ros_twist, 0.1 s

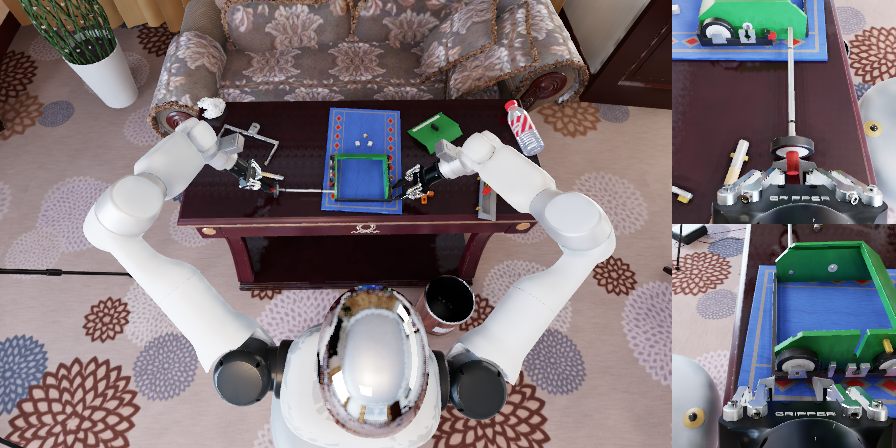R 567 -108 24, -3 67 -74, 100 4 0, 41. L 553 280 28, 5 -52 -85, -100 -3 -3, 14. Camera -84 43 1054, 46 2 -89, 6 -100 1

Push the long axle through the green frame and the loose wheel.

right_twist: {linear: {x: 0.000, y: 0.000, z: 0.000}, angular: {x: 0.00, y: 0.00, z: 0.00}}
right_gripper: {position: 0.040}
left_twist: {linear: {x: -0.002, y: -0.011, z: -0.001}, angular: {x: 0.00, y: 0.00, z: 0.00}}
left_gripper: {position: 0.000}
